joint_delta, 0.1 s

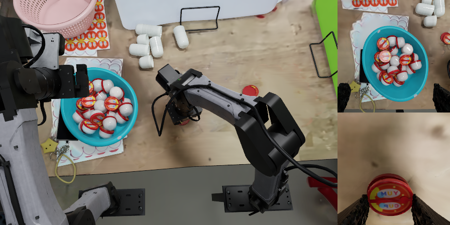R joints 39 113 75 -53 0 17, 271 -9 22, -1 -1 -100, 37 -93 0, 48. L joints 13 76 99 -84 6 10, 272 277 317, 49 1 -87, 1 -100 0, 94. Camera 14 44 815, 33 0 -94, -3 -100 -1

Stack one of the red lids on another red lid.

R499502508490499495524 L468513493505488500467
